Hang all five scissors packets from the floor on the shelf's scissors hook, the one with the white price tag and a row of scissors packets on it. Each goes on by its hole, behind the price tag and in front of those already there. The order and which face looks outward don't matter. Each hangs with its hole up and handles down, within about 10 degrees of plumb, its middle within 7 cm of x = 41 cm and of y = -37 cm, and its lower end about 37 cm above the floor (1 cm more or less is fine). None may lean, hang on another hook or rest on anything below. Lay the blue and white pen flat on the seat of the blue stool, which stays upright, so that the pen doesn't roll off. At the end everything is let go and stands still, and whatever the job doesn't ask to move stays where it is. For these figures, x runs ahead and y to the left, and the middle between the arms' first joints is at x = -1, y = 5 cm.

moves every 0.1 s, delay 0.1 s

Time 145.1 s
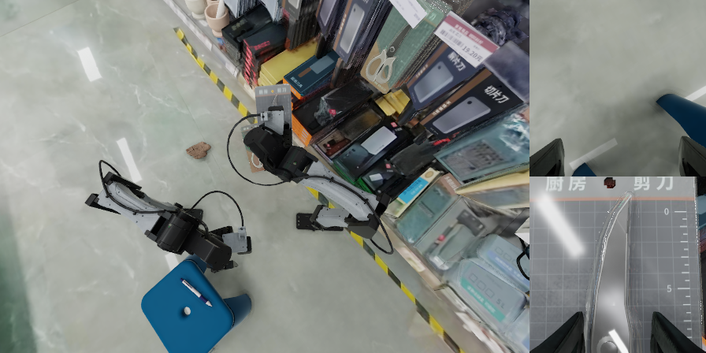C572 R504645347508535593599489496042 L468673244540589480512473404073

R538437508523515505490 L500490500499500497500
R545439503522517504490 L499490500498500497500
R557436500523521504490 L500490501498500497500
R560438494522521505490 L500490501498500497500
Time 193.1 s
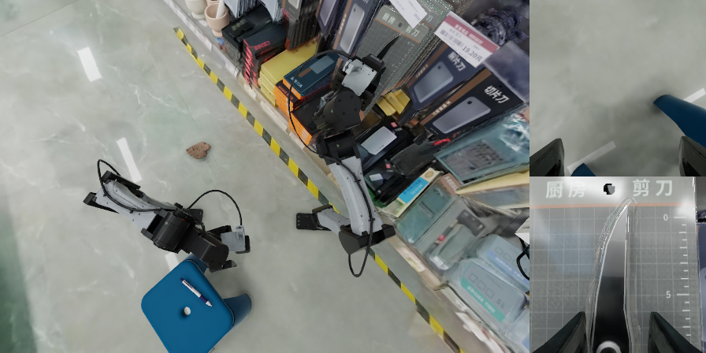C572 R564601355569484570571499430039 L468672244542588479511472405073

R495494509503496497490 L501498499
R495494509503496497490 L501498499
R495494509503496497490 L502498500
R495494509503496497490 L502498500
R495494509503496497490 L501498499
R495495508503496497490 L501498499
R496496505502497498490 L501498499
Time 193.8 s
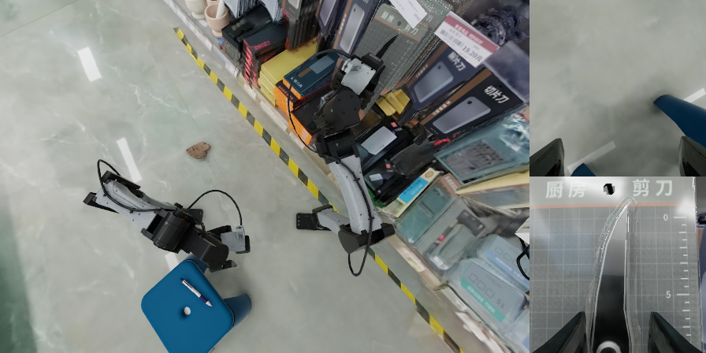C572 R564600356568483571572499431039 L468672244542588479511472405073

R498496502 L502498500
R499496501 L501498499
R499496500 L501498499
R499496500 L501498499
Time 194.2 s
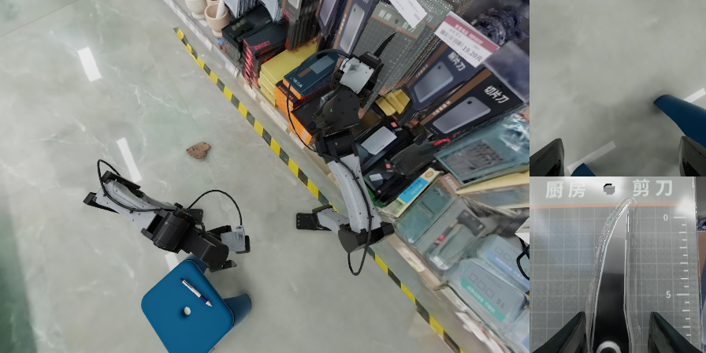C572 R563600357567482572573498432039 L468672244542588479511472405073

R499496500 L502498500
R500496500 L502498500
R500496500 L501498499
R500496500 L501498499
R500496499 L501498499
R500496499 L501498500
R500496499 L501498500
R503495501502500499490 L501498499
R506495503 L501498499
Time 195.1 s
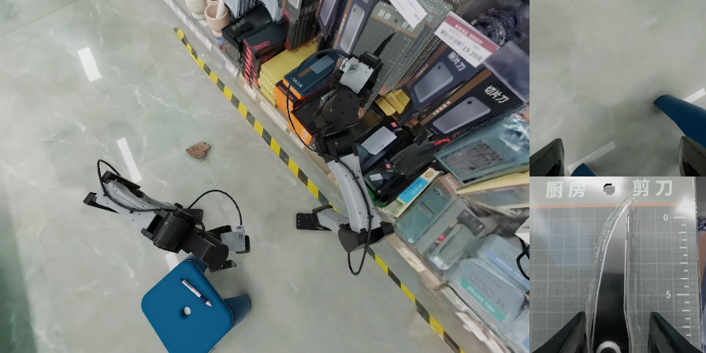C572 R563600358567481572573498432039 L468672244542588479511472405073

R508495504503500498490 L501498499
R507495505503500498490 L501498500
R505494505503499498490 L501498500
R505496506502499498490 L501498500
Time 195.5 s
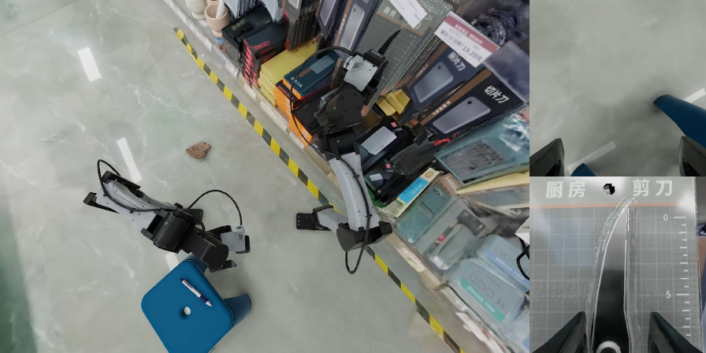C572 R566599359567479571572498431039 L468672244542588479511472405073

R503497505 L501498499
R501497503 L501498499
R499497501 L501498499
R499497499 L501499500
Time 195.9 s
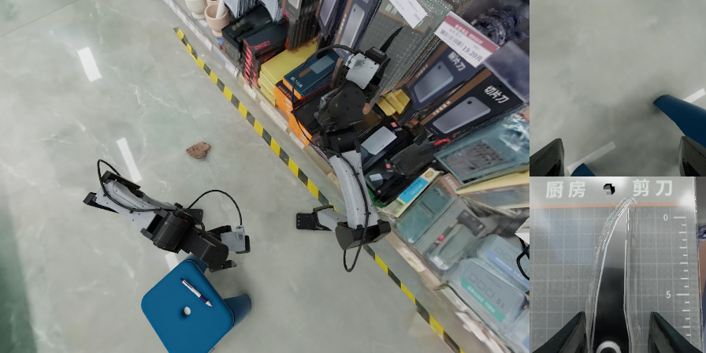C572 R567599360567478571572497431039 L468672244542588479511472405073

R500497499 L501499500
R500497499
R500497499
R500497499
R500497499
R500497499
R500497499
R500498499
R501498499
R501498499
R501498499
hold
R500498499
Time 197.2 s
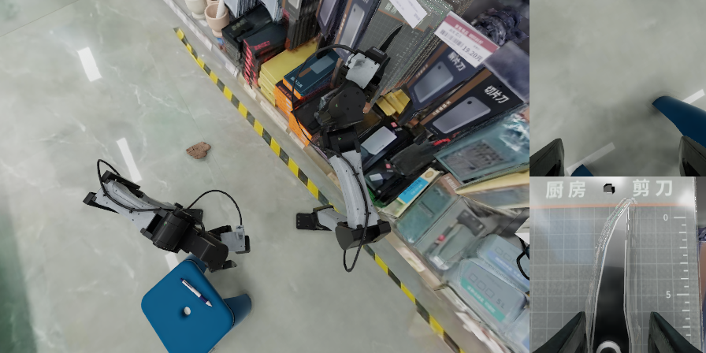C572 R567599361566477571573498431039 L468671244543588479511472405073

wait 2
R503498500501501500490
R505498501
R507499502501501499490
R507499504
R506500505501501499490
R504501505
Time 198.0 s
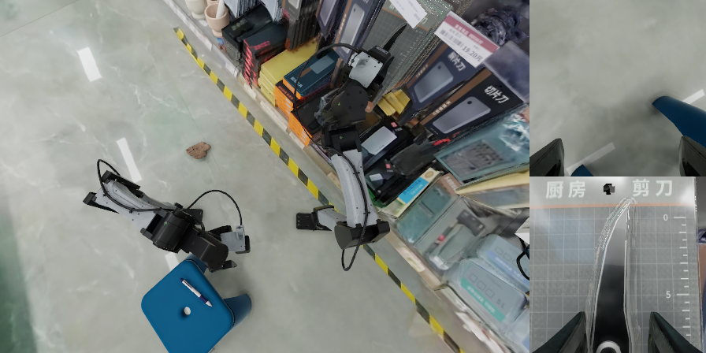C572 R570598361567476570572497430039 L468671244543588479511472405073

R501500504
hold
hold
hold
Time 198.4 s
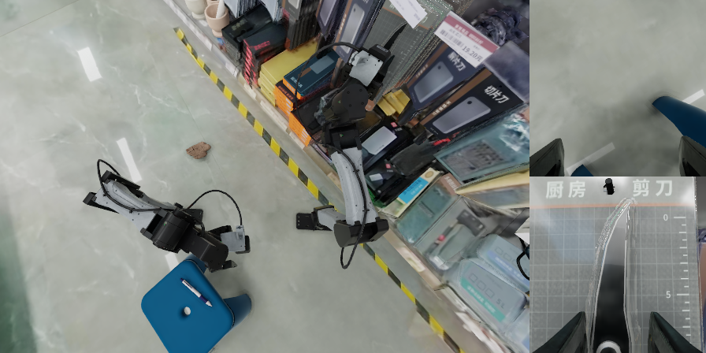C572 R570599362567476570571497430039 L468671244543588479511472405073

hold
R504503503502501500490
R507507507504502500490
R506508507503502500490
R506509509504502497490
R506507508505502495490
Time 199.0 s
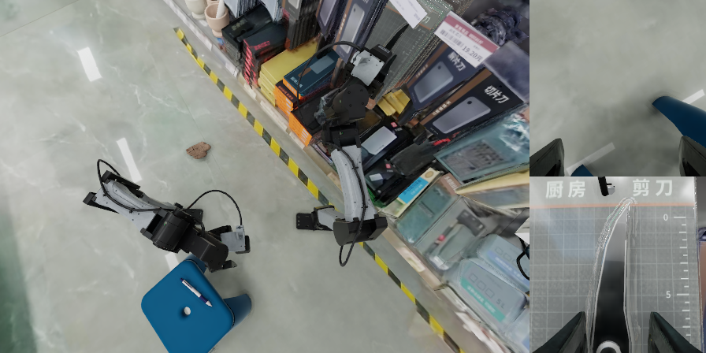C572 R572600364569473568570499429039 L468671244543588479511472405073

R506506508506503494490
R504504507504502495490
R503503506505503494490
R503502504506503493490
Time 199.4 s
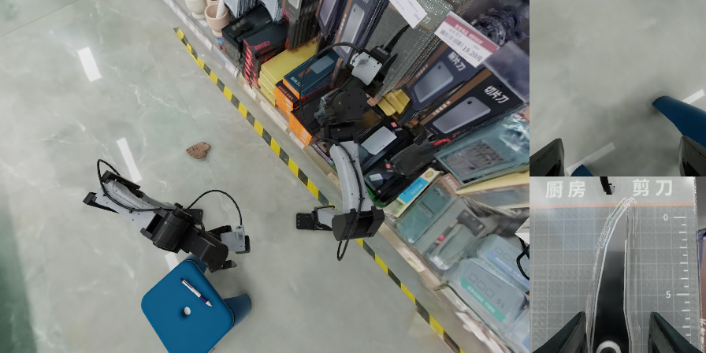C572 R574601366569467564568500427039 L468671244543588479511472405073

R504504506506504492490
R504505506505504492490
R502503503503503494490
R500502501501501496490
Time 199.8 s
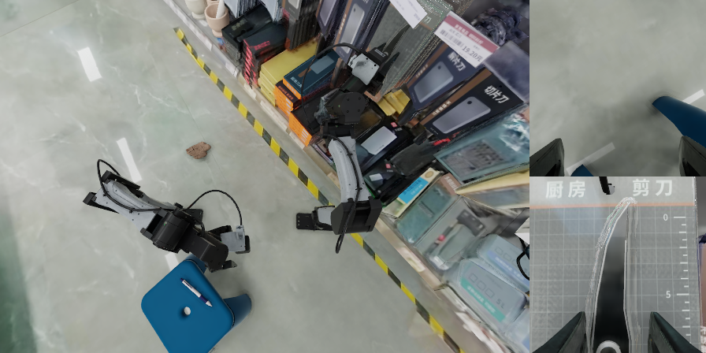C572 R576601368570459559565501424039 L468671244543588479511472405073

R498501500
R498504501
R499505501
R499506501
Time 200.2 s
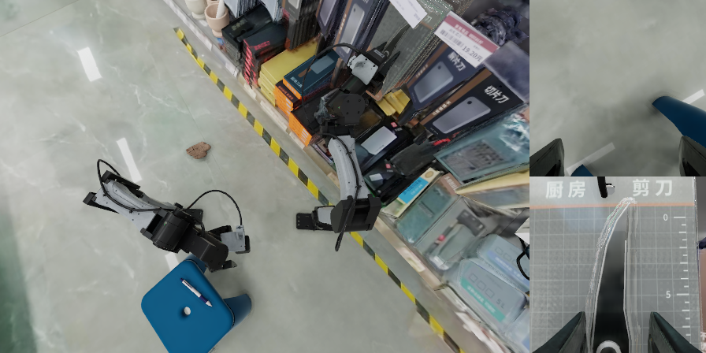C572 R576600368569456557564501423039 L468671244543588479511472405073

R499506501
R499505501
R499505502
R499505501
R499505502
R499506502
R499506502
R499505501499500499533
R499505502499500499533
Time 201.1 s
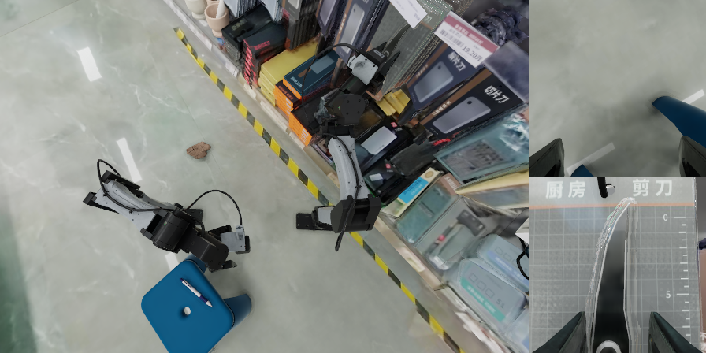C572 R576600368569456557564501423041 L468671244543588479511472405073

R499506502498500499529
R500510505496500500500
R500512507494500500500
R500513507494500500500
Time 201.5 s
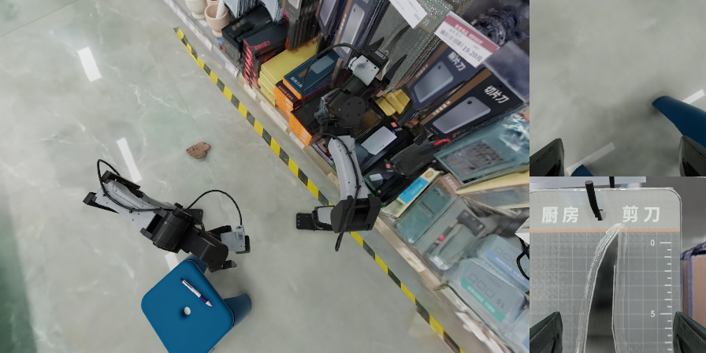C572 R576598366569453556565504424069 L468671244543588479511472405073

R500513507494500500500
R488515498493500500500
R476518489493500500500
R477519488493501500500
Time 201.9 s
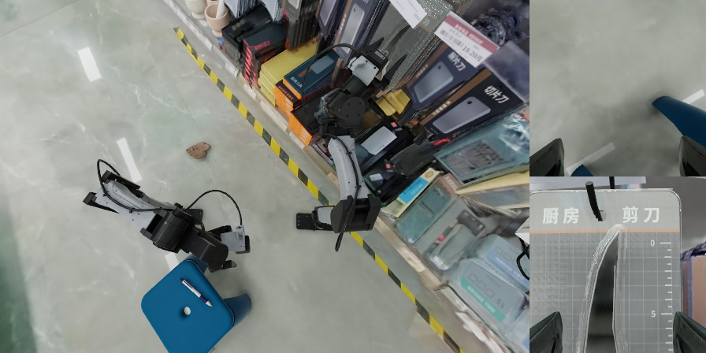C572 R575599366568453556565503424069 L468671244543588479511472405073

R477518482492500503500
R480518478490500506500
R476524479486496510500
R476528484482494511500
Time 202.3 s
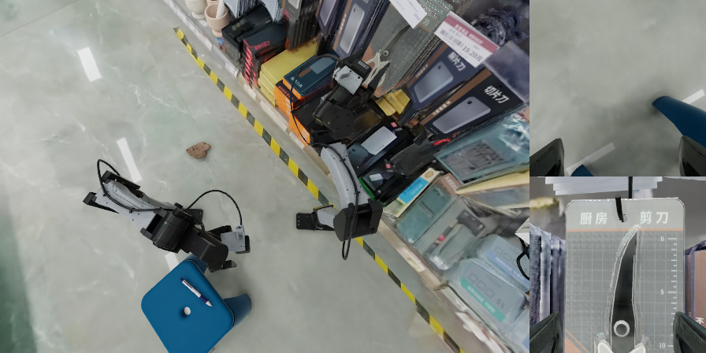C572 R565601361566455561569504428069 L468671244543588479511472405073

R486530493482497508500
R487535501479497507500
R486537505479497507500
R483535503479495507500
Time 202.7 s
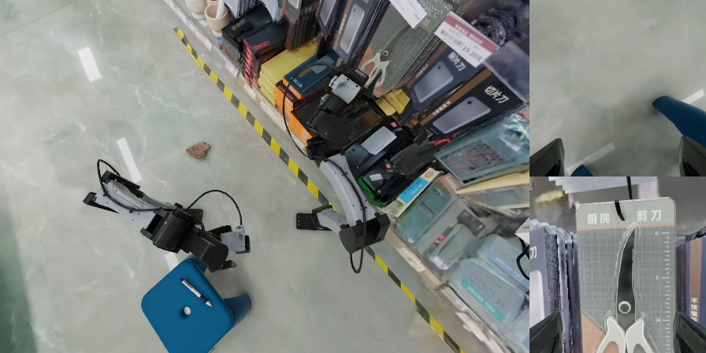C572 R559603356564465568574505433069 L468671244543588479511472405073

R489527498484497505500
R494520494487498505500
R496516493489499505500
R495515493490499505500
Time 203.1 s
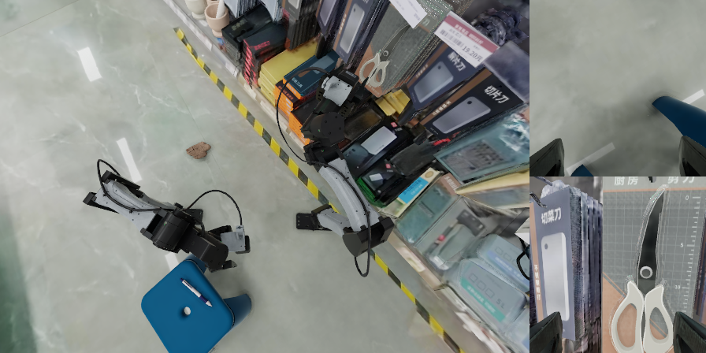C572 R554608357561476575578501437069 L468671244543588479511472405073

R495515493490499505500
R495515492490499504500
R496514492490500504500
R498512492491501503500
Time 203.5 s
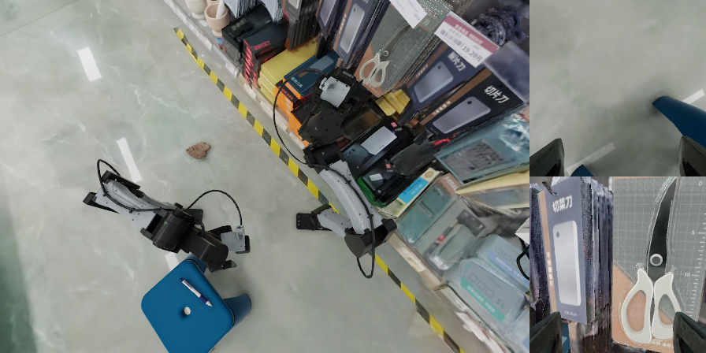C572 R551610357558483579581501441069 L468671244543588479511472405073

R501511492493502502500
R503510493494502501500
R504509493495502500500
R504508493495503500500
